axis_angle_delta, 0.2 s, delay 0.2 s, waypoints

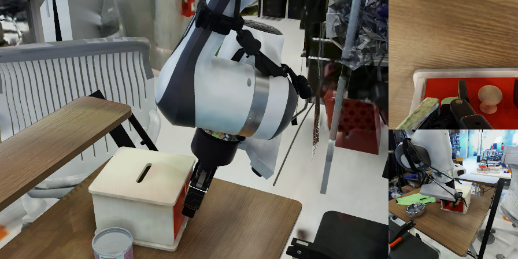R 563 -154 56, 28 7 -96, -23 97 1, 45. Camera 258 426 571, 40 -78 -48, -89 -46 0

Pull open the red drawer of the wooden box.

position: 0.0 0.0 0.0; rotation: -0.71 -0.61 0.36 0.1; gripper: 4.2
